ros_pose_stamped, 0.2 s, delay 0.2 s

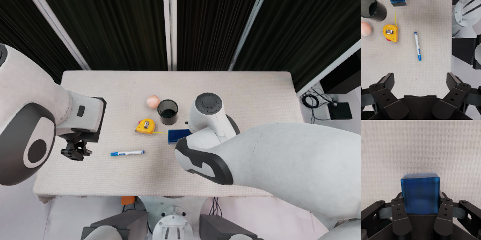R 426 -68 68, 2 0 -100, -100 -5 -2, 46. L 332 242 323, 1 -1 -100, -100 1 -1, 85. Camera 198 1 840, 36 0 -93, 6 -100 2
right_pose: {position: {x: 0.4258, y: -0.0676, z: 0.0684}, orientation: {x: -0.725, y: 0.688, z: -0.008, w: 0.006}}
right_gripper: {position: 0.0461}
left_pose: {position: {x: 0.3321, y: 0.2423, z: 0.3230}, orientation: {x: -0.703, y: 0.711, z: -0.007, w: 0.002}}
left_gripper: {position: 0.0849}

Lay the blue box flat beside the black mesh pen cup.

right_pose: {position: {x: 0.4587, y: -0.0303, z: 0.0474}, orientation: {x: -0.728, y: 0.686, z: 0.000, w: -0.003}}
right_gripper: {position: 0.0061}
